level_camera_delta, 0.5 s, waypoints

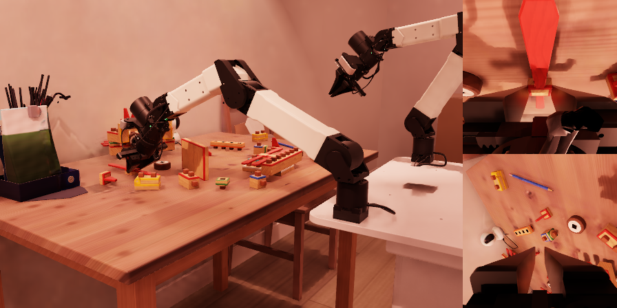R 349 118 1542, -62 71 33, 36 63 -69, 11. L -284 315 1261, -48 77 41, -64 0 -76, 31. Camera 334, 0 21 98, 100 0 0

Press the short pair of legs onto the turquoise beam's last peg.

R500500500500500500499 L564418487497522499487
